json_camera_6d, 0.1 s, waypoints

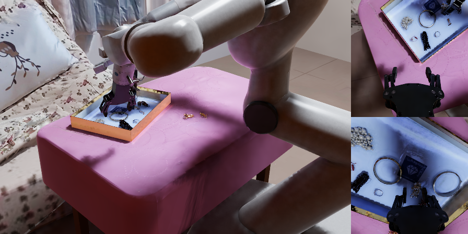R -157 -52 1521, -9 90 43, -6 -44 90, 37. L -173 -24 1250, -20 62 76, 88 -22 42, 69. Camera 704, 0 -88 -47
{"right": {"position": [-0.157, -0.052, 1.521], "rotation": [-0.994, -0.057, -0.093, -0.059, -0.437, 0.898], "gripper": 0.037}, "left": {"position": [-0.173, -0.024, 1.250], "rotation": [-0.427, -0.755, 0.497, 0.881, -0.224, 0.417], "gripper": 0.069}}

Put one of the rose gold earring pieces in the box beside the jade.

{"right": {"position": [-0.137, -0.079, 1.507], "rotation": [-0.993, -0.059, -0.102, -0.066, -0.434, 0.899], "gripper": 0.032}, "left": {"position": [-0.172, -0.023, 1.250], "rotation": [-0.427, -0.756, 0.497, 0.881, -0.224, 0.415], "gripper": 0.069}}
